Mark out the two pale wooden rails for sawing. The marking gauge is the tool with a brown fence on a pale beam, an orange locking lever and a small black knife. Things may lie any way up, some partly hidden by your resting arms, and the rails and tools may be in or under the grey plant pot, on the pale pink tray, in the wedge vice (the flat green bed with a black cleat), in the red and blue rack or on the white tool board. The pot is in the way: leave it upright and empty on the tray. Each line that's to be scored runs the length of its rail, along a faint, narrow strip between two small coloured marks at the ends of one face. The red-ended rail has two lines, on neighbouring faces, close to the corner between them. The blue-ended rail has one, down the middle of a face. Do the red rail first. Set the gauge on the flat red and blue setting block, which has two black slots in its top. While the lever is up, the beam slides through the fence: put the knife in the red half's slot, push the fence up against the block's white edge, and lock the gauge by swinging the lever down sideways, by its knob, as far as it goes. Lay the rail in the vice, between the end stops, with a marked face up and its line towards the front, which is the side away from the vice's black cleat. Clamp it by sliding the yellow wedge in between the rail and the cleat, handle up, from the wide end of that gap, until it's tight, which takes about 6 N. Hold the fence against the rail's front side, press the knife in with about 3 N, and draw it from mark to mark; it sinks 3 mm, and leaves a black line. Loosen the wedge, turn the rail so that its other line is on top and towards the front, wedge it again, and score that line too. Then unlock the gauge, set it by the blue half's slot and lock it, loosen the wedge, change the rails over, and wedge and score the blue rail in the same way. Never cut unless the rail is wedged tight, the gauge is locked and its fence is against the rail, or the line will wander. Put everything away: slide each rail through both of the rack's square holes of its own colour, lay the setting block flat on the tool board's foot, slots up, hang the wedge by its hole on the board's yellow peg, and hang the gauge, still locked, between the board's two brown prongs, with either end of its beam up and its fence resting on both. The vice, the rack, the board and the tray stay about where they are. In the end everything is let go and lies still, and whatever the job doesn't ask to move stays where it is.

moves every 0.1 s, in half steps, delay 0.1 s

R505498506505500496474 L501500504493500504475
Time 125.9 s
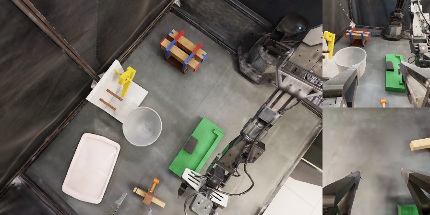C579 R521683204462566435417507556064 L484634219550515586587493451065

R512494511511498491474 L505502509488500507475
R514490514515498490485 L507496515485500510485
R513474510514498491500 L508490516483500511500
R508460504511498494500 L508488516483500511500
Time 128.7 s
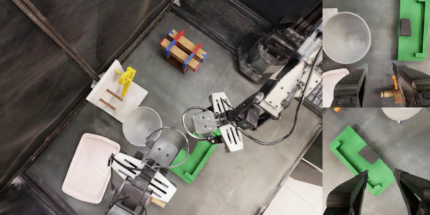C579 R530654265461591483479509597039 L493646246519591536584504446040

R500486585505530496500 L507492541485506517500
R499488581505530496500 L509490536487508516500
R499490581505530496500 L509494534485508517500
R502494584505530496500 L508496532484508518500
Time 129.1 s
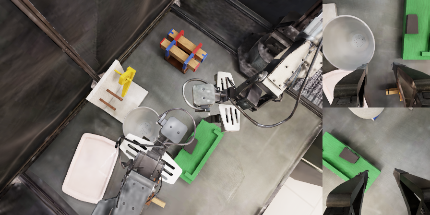C579 R530652279461592491498508600039 L494650252509597523582506443040

R499498578505528496500 L506496529484508515500
R499500578505530496500 L507504525484508515500
R500504582505532496500 L506512523484508515500
R500504572505528496500 L505510519487508516500
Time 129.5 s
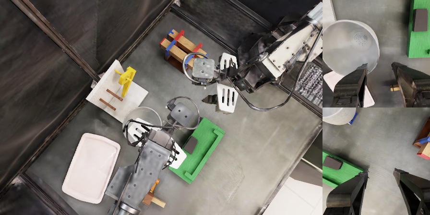C579 R531651293462592500516507598039 L494655256498600509579508439040

R498512577506530495500 L506494511496506508500
R498516579506532495500 L508478506
R499516568506526495500 L511470504506504498500
R498526564506528495500 L510468502506504498500
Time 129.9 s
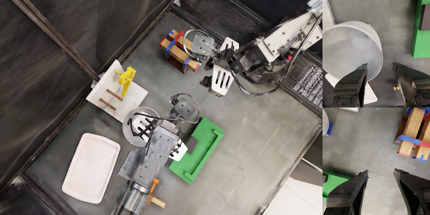C579 R531652305465593508535505594039 L494659258492600503577508437040

R497532559506528495500 L508470501506504498500
R497532557506528495500 L510470502507504496500
R496536542503522495500 L508472501507504496500
R496538529505516496500 L504474502505502496500
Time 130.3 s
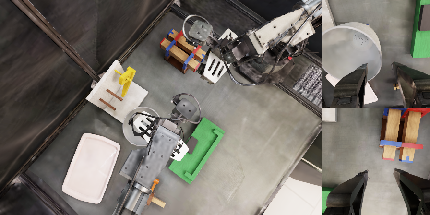C579 R531656315468594515550503586039 L495658258492600504577509436040

R496536521505514496500 L501482502
R497530515505510496500 L500490500
R497524515505508496500
R497522515505508496500
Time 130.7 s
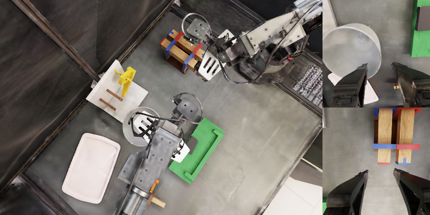C579 R531660318471594518558502582039 L495656258493600505576509436040

R497522513505508496500
R497522513502506496500
R497522513503506495500
R499516511503504497500
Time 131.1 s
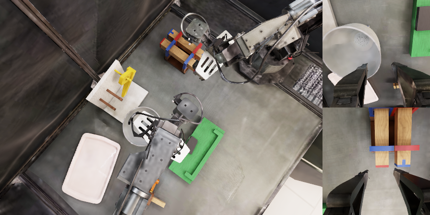C579 R530663320472594520561502579039 L495655258493600505576509436040

R499512506
R500508503
R501508504
R500506503
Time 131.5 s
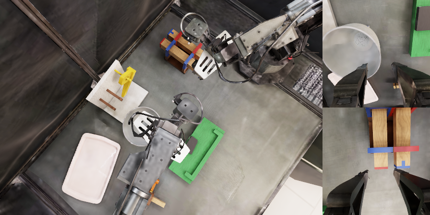C579 R530664320472594520562502578039 L495655258493600505576509436040

R500506503
R500506503
R500504503
hold
hold
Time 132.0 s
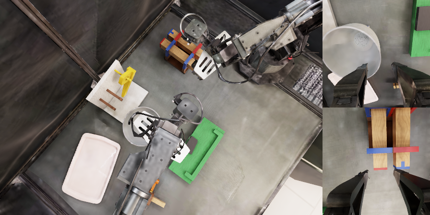C579 R530665321473594521562500578039 L495655258493600505576509436040

hold
R494518505502500499495 L504524505
R490532510502500499495 L506542508503502500500
R490532510 L505550503
R491524508 L502556496
R494518505 L499556493494500502500
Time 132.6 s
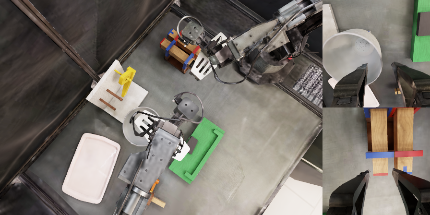C579 R529669322474594522562499578035 L496658260495599509576510436040

R495516504 L499552493494500502500
R497512503 L498550494493500504500
R498508501 L496542493493500504500
R497510503 L500534490494500502500
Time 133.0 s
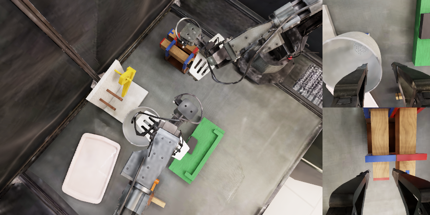C579 R528672323474594522562499579035 L496663260495599509576510435040

R495514504 L495528491
R495516504 L495526491494500502500
R495514504 L495522491494498502500
R498508501 L498522491495498504476
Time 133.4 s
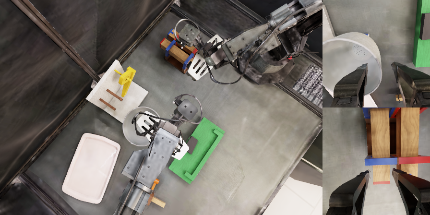C579 R527674323474594522562499579035 L496664260495599509575510435040

R501504502 L496518493495500504476
L499512496497500503486
L499508496
hold
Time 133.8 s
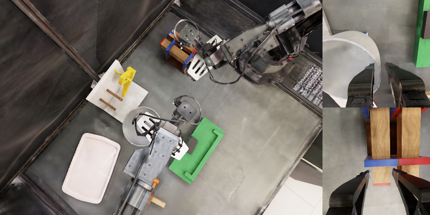C579 R527675324474594522562499579035 L496666260494600507576509435017

hold
hold
L502500499500500500483
L502500499500500500483
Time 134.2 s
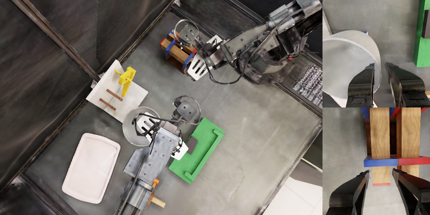C579 R527675324474594522562499578035 L496667259493600506576509435012

L502500499500500500494
L500498500502500499495
L501498502502500499495
L501498502502500499495
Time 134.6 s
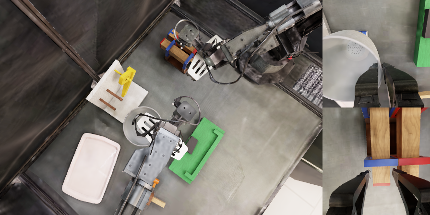C579 R527675324474594522562499578035 L496667259493600506576509435005

R499500498501500502465 L501496502
R499500498501500502465 L501496502
R500500500500500500473 L501496502
R499500498500498500473 L500496503
